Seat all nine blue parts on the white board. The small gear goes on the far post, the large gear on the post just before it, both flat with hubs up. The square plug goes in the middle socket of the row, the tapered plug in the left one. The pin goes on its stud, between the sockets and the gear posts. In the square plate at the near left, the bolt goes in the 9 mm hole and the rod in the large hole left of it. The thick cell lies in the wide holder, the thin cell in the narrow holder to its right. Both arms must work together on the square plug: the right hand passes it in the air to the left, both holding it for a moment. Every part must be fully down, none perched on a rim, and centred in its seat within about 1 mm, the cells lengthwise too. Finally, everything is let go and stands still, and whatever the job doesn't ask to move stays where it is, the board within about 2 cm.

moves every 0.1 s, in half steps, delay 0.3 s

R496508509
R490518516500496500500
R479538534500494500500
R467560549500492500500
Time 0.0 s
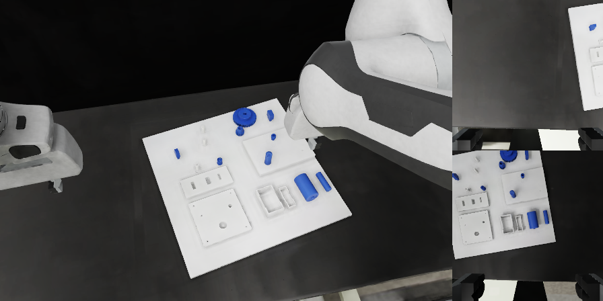C554 R548626347500600498598501522078e572539236 L427626321502600499597499523079e450540209

R468558544496492499500
R465566549494490499500
R461570556496490499500
R457574565496490499500
R464560551496492499500
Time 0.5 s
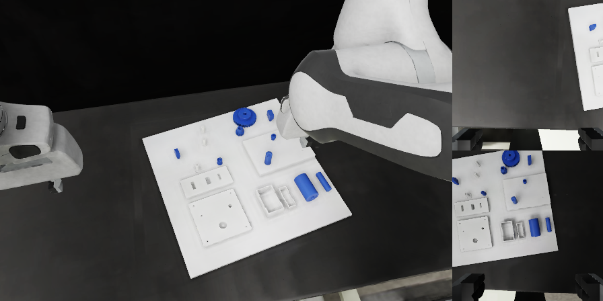C554 R545632352500600501597500524078e570537243 L427626321502600499597499523079e450540209

R464566553496494499500
R464570555496494501500
R460578560496492499500
R465564549496494499500
R464570551496492499500
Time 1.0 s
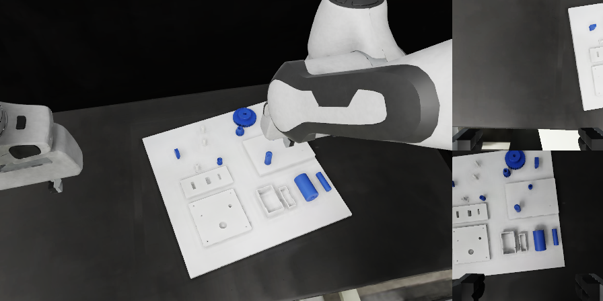C554 R540642361500600501596500527078e566533260 L427626321502600499597499523079e450540209

R464576555498492500500
R461584558498492500500
R467570547496492499500
R469576548496492499500
R469582550498492500500
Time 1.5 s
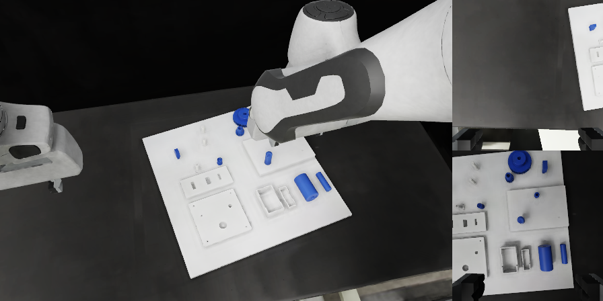C554 R534652369500600501595500530078e562533276 L427626321502600499597499523079e450540209

R469584550499492498500
R473574541499492498500
R477570535499492498500
R480564530500492500500
R483558525500492500500
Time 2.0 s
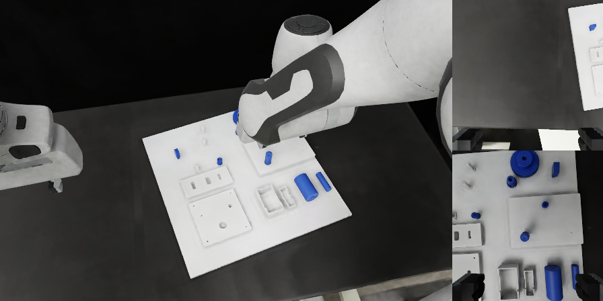C554 R530664376499600500594501533078e558537291 L427626321502600499597499523079e450540209

R484552521500492498500
R487546517499494498500
R488538515
R490534514
R491532512500496500500
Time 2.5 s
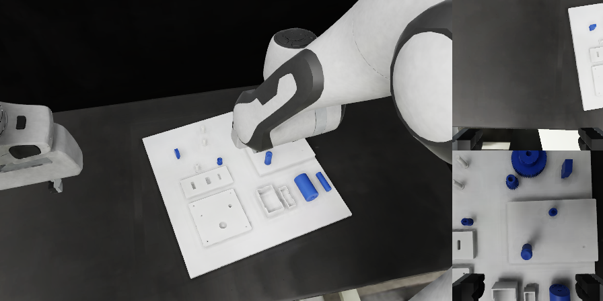C554 R527673380499600500593500535078e555541301 L427626321502600499597499523079e450540209

R494532509
R494534509
R494532507500494498500
R494526507
R494520507
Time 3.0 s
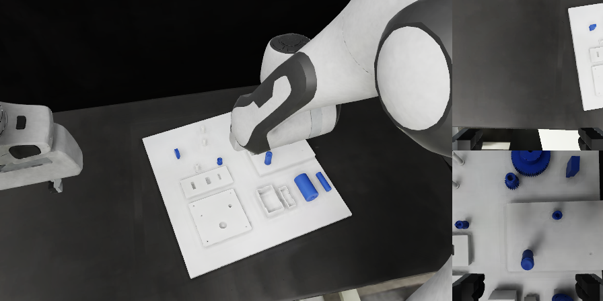C554 R527677381499600500593501536078e554543305 L427626321502600499597499523079e450540209

R495516505
R497514505
R497512505
R499512504
R499510504
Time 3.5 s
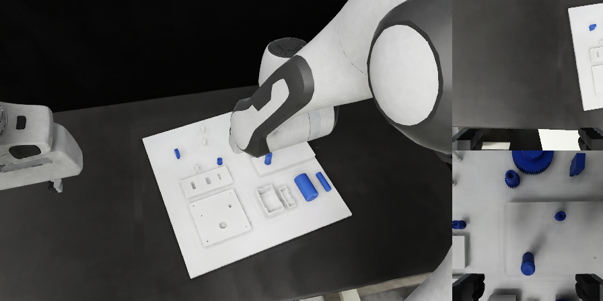C554 R526679381500600500593500537078e553544306 L427626321502600499597499523079e450540209

R499510504
R500510502
R500510502
R500510502
R500510502
R500510502
R500508502
R500506502
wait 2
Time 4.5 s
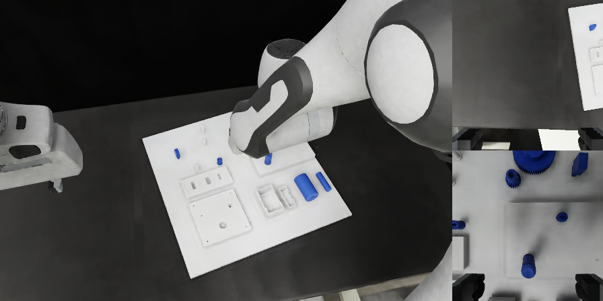C554 R526680381500600500592500538078e553544307 L427626321502600499597499523079e450540209

hold
hold
R500512500500500500460
R499524498500500500460
R499536498500500500471
R499542498500500500492
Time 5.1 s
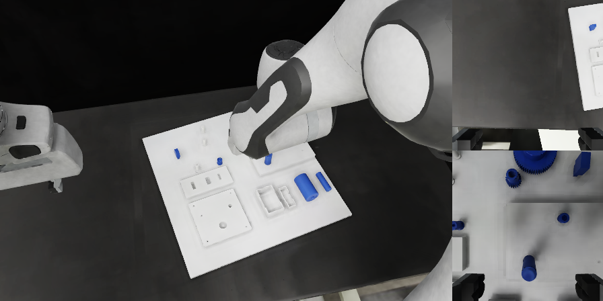C554 R526680382500600500592500539070e553545308 L427626321502600499597499523079e450540209

R500540500500502500508
R500534500
R500524502
R499518504
R499516504
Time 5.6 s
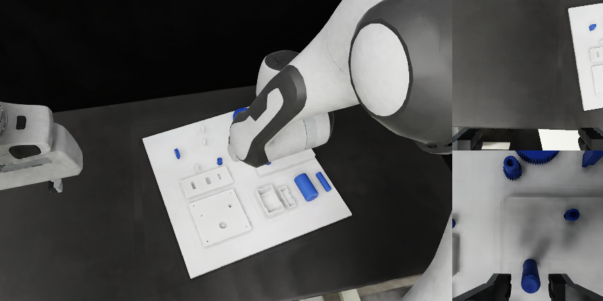C554 R526686381500600500592500539032e552547312 L427626321502600499597499523079e450540209

R498516501
R498520501
R498516501
R500510502
R500506502
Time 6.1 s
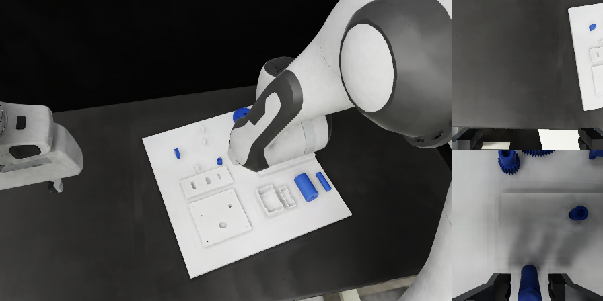C554 R526690381500600500592500539032e551550314 L427626321502600499597499523079e450540209

hold
hold
hold
hold
hold
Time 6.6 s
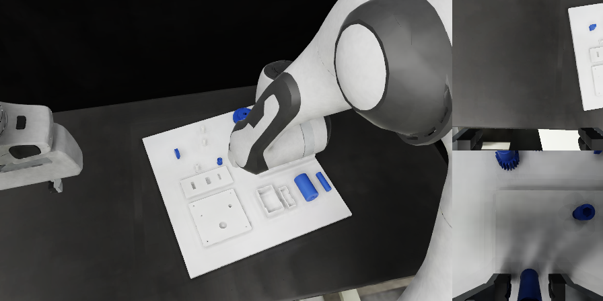C554 R526692381500600500592500539032e550551316 L427626321502600499597499523079e450540209

hold
R498500500500500500468
R500500500500500500468
R500500500500500500485
R500500500500500500485
R500500500500500500485
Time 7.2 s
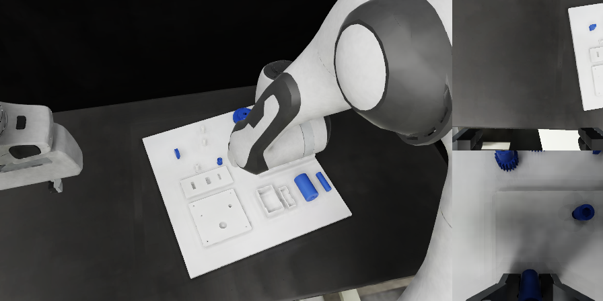C554 R526691381500600500592500538015e550551316 L427626321502600499597499523079e450540209

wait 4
R500492500
R500484500
R500476500
R500468498
R500460498
R500452498
R490442483
R480438466
R464442439
R451448415
R448458402
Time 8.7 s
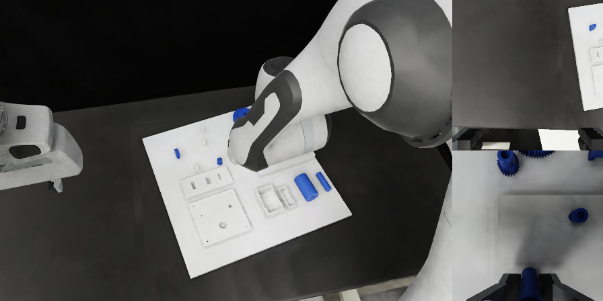C554 R525689382500600501592500538015e550549314 L427626321502600499597499523079e450540209

R453468393
R459474395
R460478395
R475480417
R473484419
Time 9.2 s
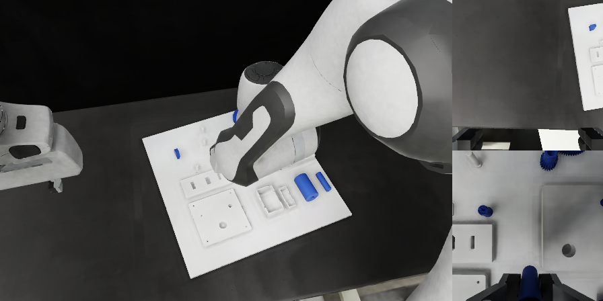C554 R515684371500600501592500538015e549545306 L427626321502600499597499523079e450540209

R472488417
R467490411
R474490423
R478492431
R484494440
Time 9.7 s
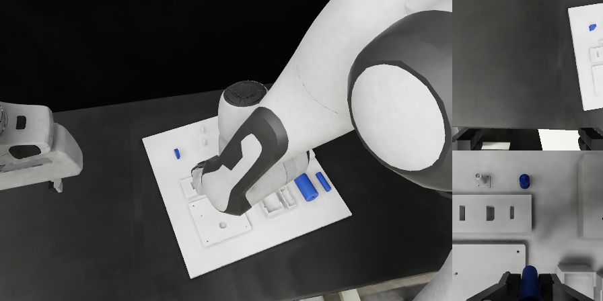C554 R507683357500600500592500538015e546542300 L427626321502600499597499523079e450540209

R488494448
R491494452
R494494457
R497492464
R500496469
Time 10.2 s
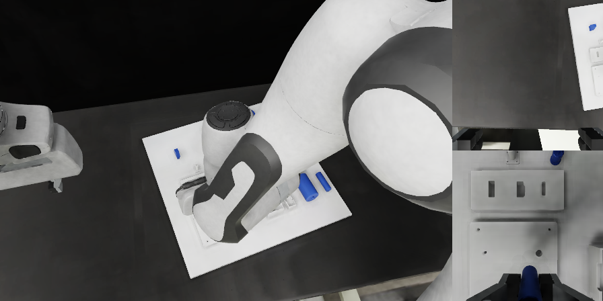C554 R501685348500600500592500538015e544542298 L427626321502600499597499523079e450540209

R501498471
R501502473
R501506473
R502506476
R505504481
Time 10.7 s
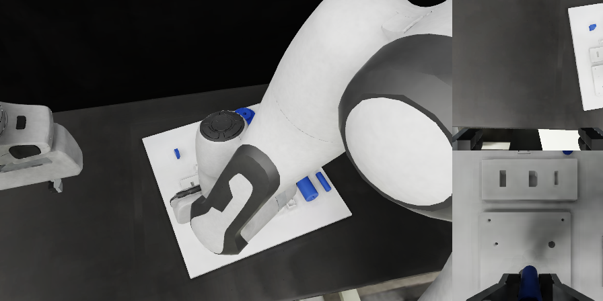C554 R499686344500600500592500538015e543542297 L427626321502600499597499523079e450540209

R506504485
R507502487
R507502487
R507500487
R507500487
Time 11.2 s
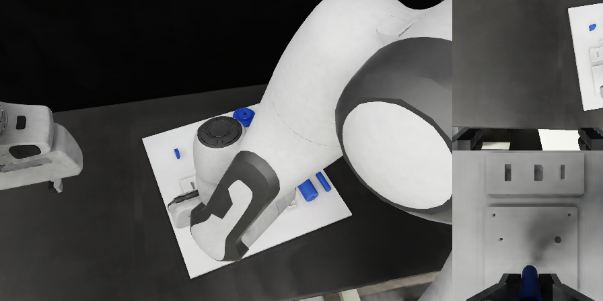C554 R498686342500600500592500538015e542542297 L427626321502600499597499523079e450540209

R509500488
R509500488
R509500488
R507500489
R507500489
R507500489
R506500491
R506498491
R506498493
R506498493
R506498493
R506498493
R506498493
R504498493
R503498495
R503496497
R500496498
R500494498
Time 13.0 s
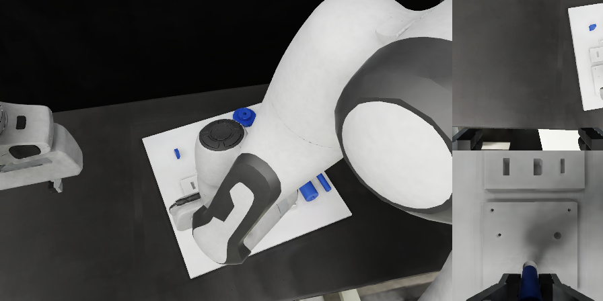C554 R499687341500600500592500538015e542542297 L427626321502600499597499523079e450540209

R500494500
R500494500
R500494500
R500494500
R500494500
R500494500
R500502500
R500508502
R500512502
R499518504
R499524504
R499528504
R499526504
R500522506
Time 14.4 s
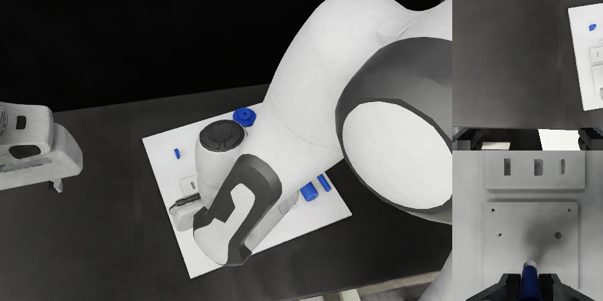C554 R499687341500600501592500539016e542542297 L427626321502600499597499523079e450540209

R500518508
R499516510
R499514510
R498514510
R498514508
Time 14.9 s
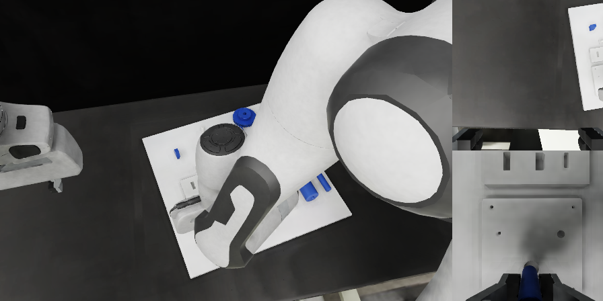C554 R499689340500600500592500539016e541543298 L427626321502600499597499523079e450540209

R498514508
R498514508
R498514508
R498514508
R498514508
R496510507
R495506505
R495504503
R497504503
R497502503
hold
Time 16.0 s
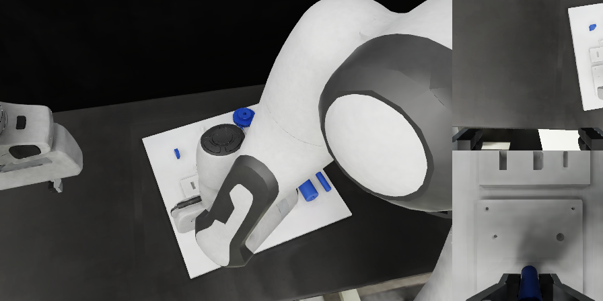C554 R499690341500600500592500538016e541544300 L427626321502600499597499523079e450540209

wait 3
R498504501
R500510500
R500508500
R500508500
R500504500
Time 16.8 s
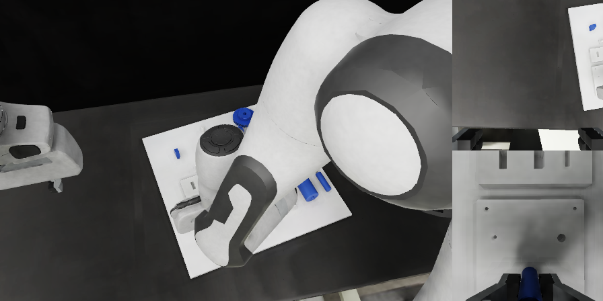C554 R499691341500600500592500538016e540544300 L427626321502600499597499523079e450540209

hold
hold
R500502500500500502514
R500502500500500502511
R500502500500500502511
hold
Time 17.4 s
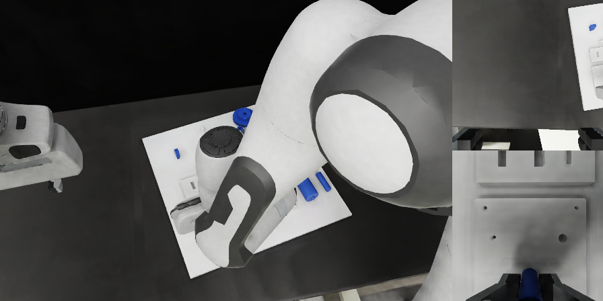C554 R499691341500600500592500538016e540545301 L427626321502600499597499523079e450540209

hold
hold
hold
hold
R500486498
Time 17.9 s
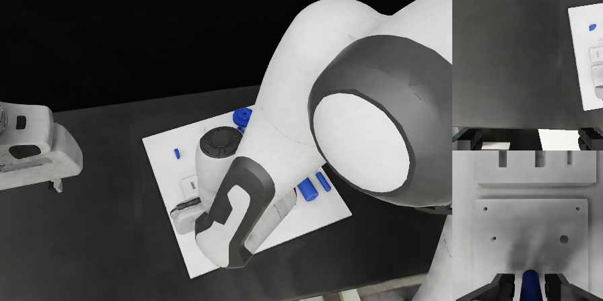C554 R499692341500600500592500538026e539545301 L427626321502600499597499523079e450540209

R500474498
R500454498
R502434499
R516428502
R528428503
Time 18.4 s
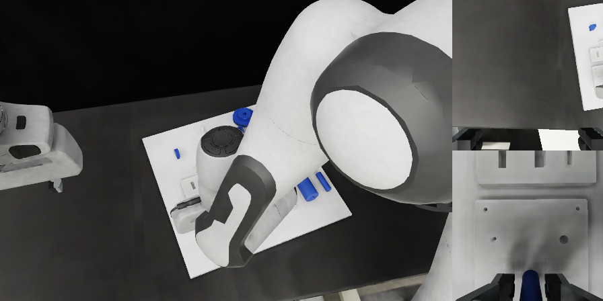C554 R498691342499600500593501538026e540544301 L427626321502600499597499523079e450540209

R559442511
R583454515
R578468509
R584476511
R585482513
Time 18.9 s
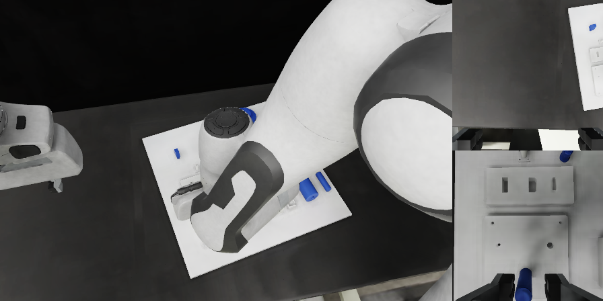C554 R500683345498600501592502538026e546541296 L427626321502600499597499523079e450540209

R592482519
R599486525497498497518
R601486525497498497518
R601488525497498497510
R597492524
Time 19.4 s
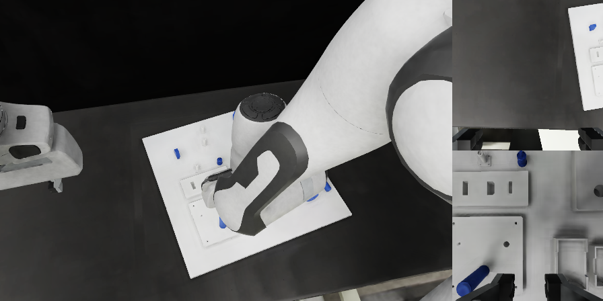C554 R515681351498600501592501538030e551539294 L427626321502600499597499523079e450540209

R594496522
R584498519
R563498512
R551504509
R542508506
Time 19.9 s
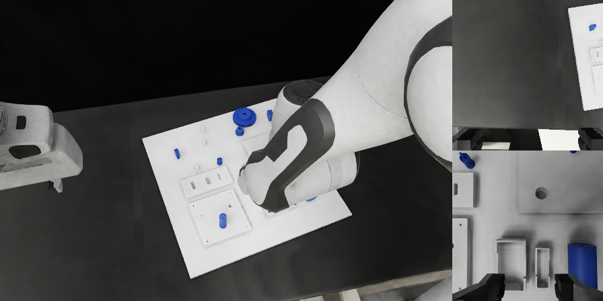C554 R532681359499600501592500538043e556539296 L427626321502600499597499523079e450540209

R535510507
R533510508
R528510511
R522508512
R516510510
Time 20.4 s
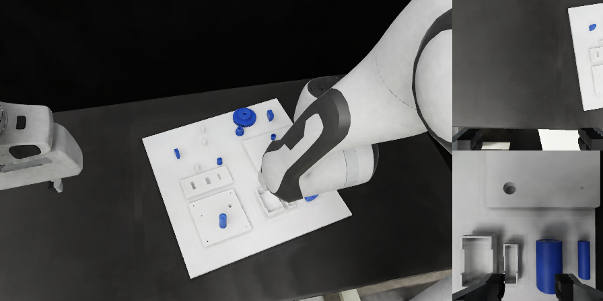C554 R542682361500600500592500539043e558539298 L427626321502600499597499523079e450540209

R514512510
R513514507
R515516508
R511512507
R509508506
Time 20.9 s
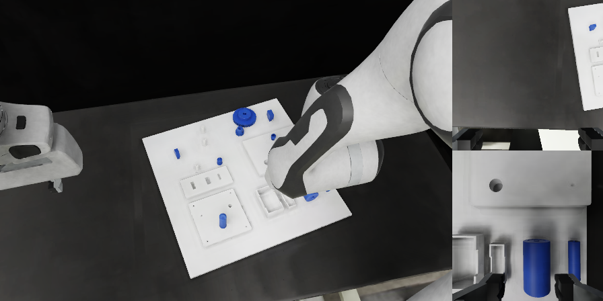C554 R545684363500600500592500539043e559540300 L427626321502600499597499523079e450540209

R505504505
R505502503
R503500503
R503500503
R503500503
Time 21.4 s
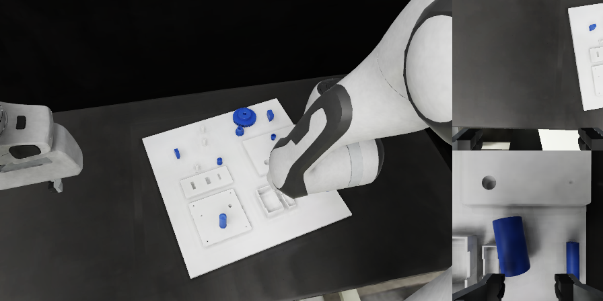C554 R546685363500600500592500539043e559541302 L427626321502600499597499523079e450540209

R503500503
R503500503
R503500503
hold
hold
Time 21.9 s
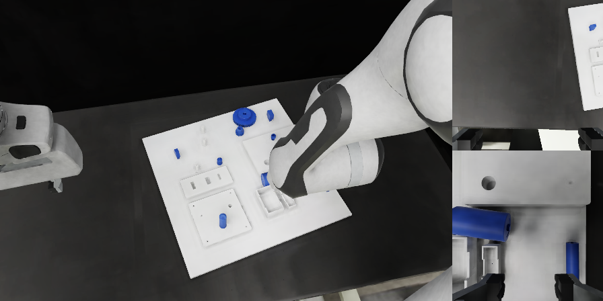C554 R546685363500600500592500539043e559541302 L427626321502600499597499523079e450540209

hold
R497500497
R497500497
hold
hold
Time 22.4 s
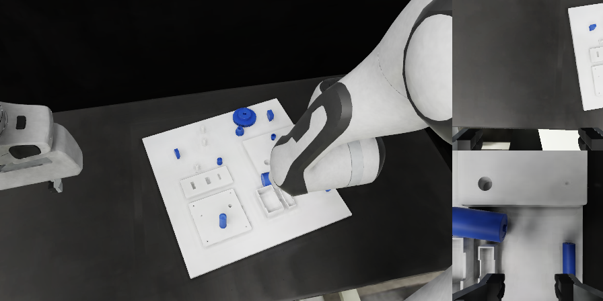C554 R547685364500600500592500539043e559541302 L427626321502600499597499523079e450540209

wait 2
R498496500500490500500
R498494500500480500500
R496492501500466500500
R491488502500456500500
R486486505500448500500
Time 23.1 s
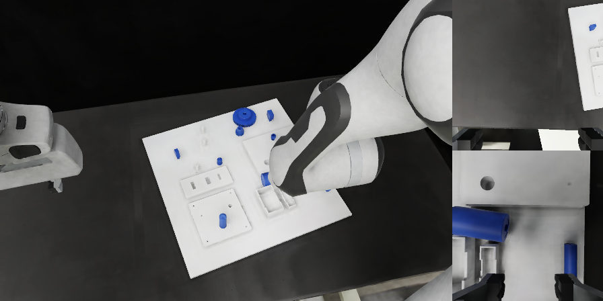C554 R547686364500600500591500541043e559541302 L427626321502600499597499523079e450540209

R482484506500446500500
R480484507500444500500
R480484507498442500500
R477484509499442498500
R475484510499442498500
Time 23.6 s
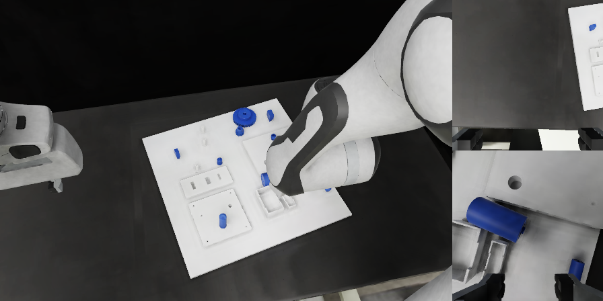C554 R544685365499600501576500565043e558541302 L427626321502600499597499523079e450540209

R472486512499444498500
R468490513497444497500
R469494515497442497500
R469498515497442497500
R474502514497442497500
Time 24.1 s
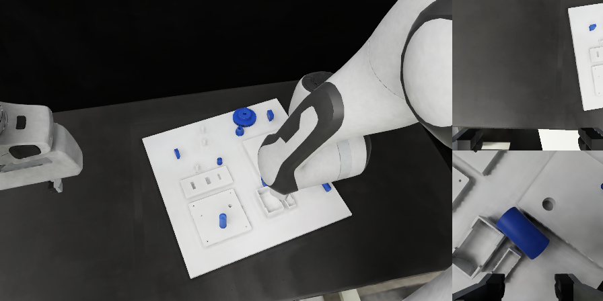C554 R538683366499600501549500587043e558541302 L427626321502600499597499523079e450540209

R478506513497446497500
R487504509497460497500
R491506510497462497500
R492504508497458497500
R494504507497462497500
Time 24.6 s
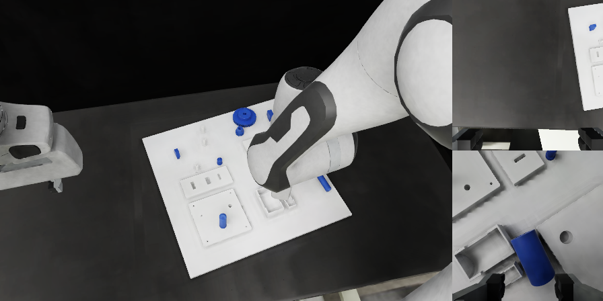C554 R531683368499600501516499599043e557542304 L427626321502600499597499523078e450540209

R494504507497458497500
R496506507499454498500
R499506506499458498500
R501508504499464498500
R503504505499476498500
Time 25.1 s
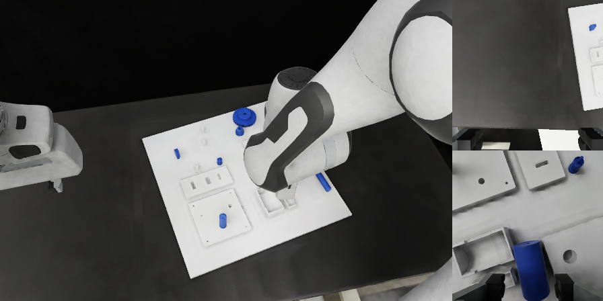C554 R529684369499600501492499600043e557543306 L427626321502600499597499523078e450540209

R503502505499486498500
R503498505499492498500
R503498505
R505498503
R505498503
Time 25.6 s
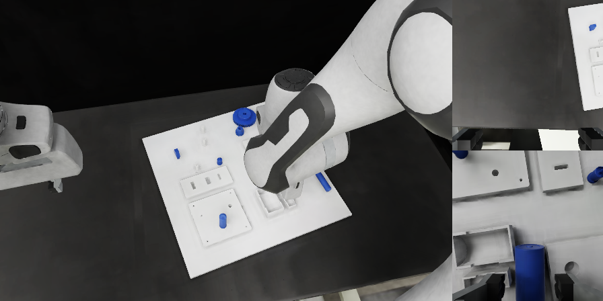C554 R528686370499600500476500597043e557544308 L427626321502600499597499523078e450540209

R505498503
R505496503
R505496503
R505496503
R506496501
R506496501
R506498501
R504498501
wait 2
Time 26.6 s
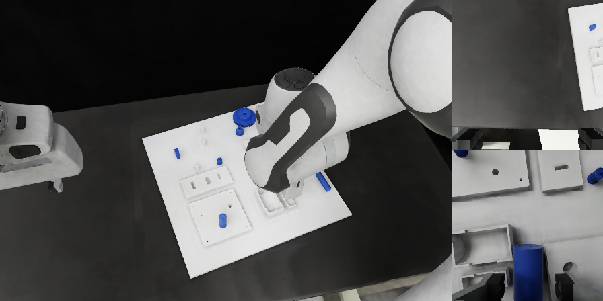C554 R528686370499600500475499597043e558544308 L427626321502600499597499523078e450540209

hold
hold
hold
hold
hold
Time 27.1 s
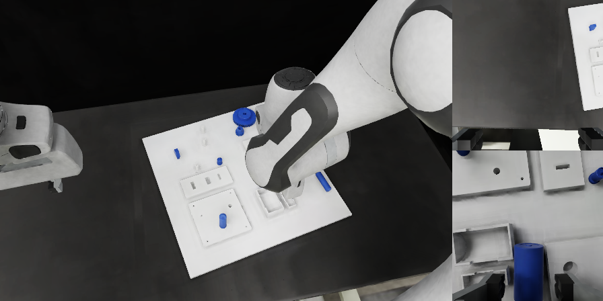C554 R528685370499600500473500596043e558544308 L427626321502600499597499523078e450540209

hold
hold
hold
hold
R502510499
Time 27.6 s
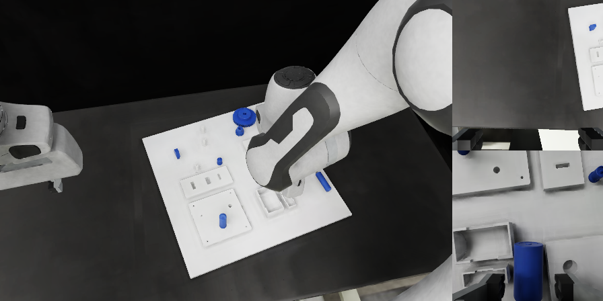C554 R529685370500600500474500596043e559544308 L427626321502600499597499523078e450540209

R506520500
R506526500
R508522502
R505522505
R502522507
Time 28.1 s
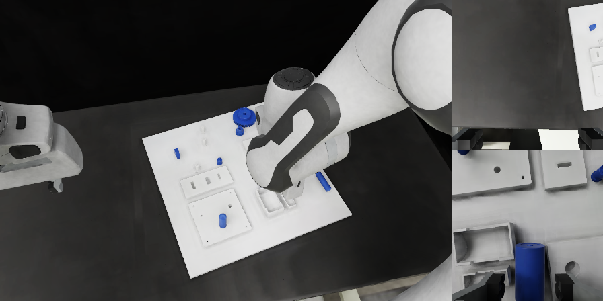C554 R529686369500600499474501596043e559545309 L427626321502600499597499523078e450540209

R502522509
R500524506
R499524506
R497518505
R496512507506498501500
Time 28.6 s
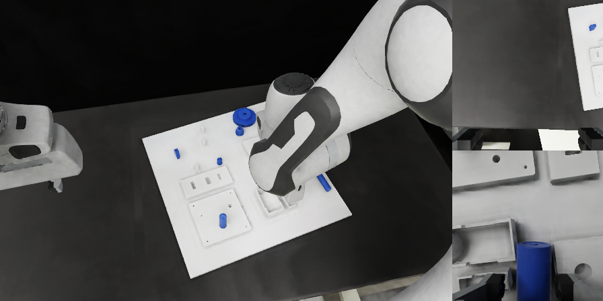C554 R530690369501600498474503597043e559546311 L427626321502600499597499523078e450540209

R496506507506498501500
R496502507506498501500
R496502507
R497502505
R499502506
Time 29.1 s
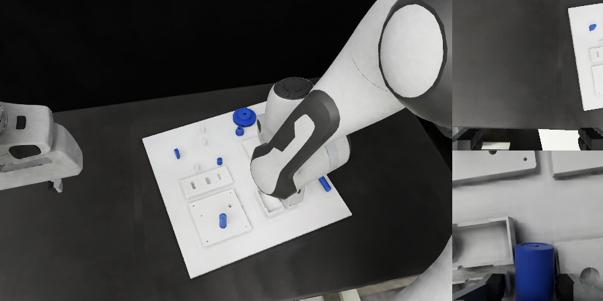C554 R530692369501600497474503596043e558548314 L427626321502600499597499523078e450540209

R499502506
R499502506
R499502506
R499502506
R498502501
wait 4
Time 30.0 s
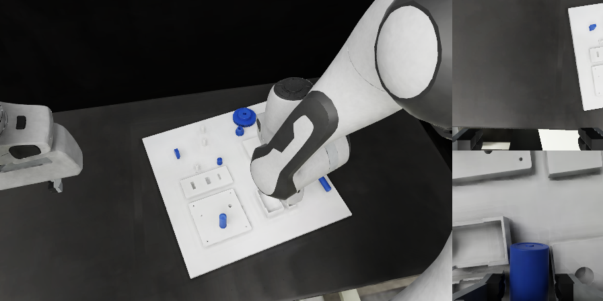C554 R530692370500600499473501596043e558548314 L427626321502600499597499523078e450540209

hold
R503500497500500500460
R501500496500500500460
R501500496500500500469
R501500496500500500469
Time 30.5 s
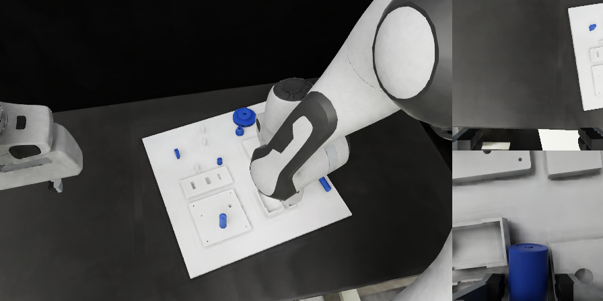C554 R529692370500600500473500596038e557548314 L427626321502600499597499523078e450540209

R501500496500500500469
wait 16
R500498498
R500496498
R500494498
R500490498
R500486498
R500482498
R500478498
R500474498
R500472498
R500470498
R500470498
R500470498
